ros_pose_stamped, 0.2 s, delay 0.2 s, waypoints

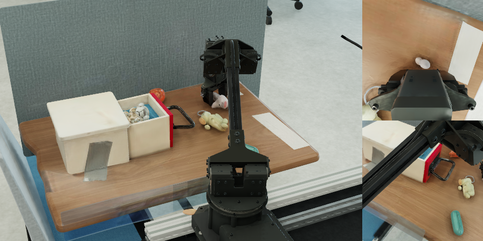R 480 -170 16, 14 -5 -99, 37 -92 10, 46. Camera -651 341 725, 79 -29 -53, -34 -94 1
pose: {position: {x: 0.4800, y: -0.1697, z: 0.0158}, orientation: {x: 0.979, y: 0.192, z: 0.064, w: 0.038}}
gripper: {position: 0.0461}

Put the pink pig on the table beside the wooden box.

pose: {position: {x: 0.4826, y: -0.1707, z: 0.0169}, orientation: {x: 0.978, y: 0.193, z: 0.069, w: 0.044}}
gripper: {position: 0.0285}
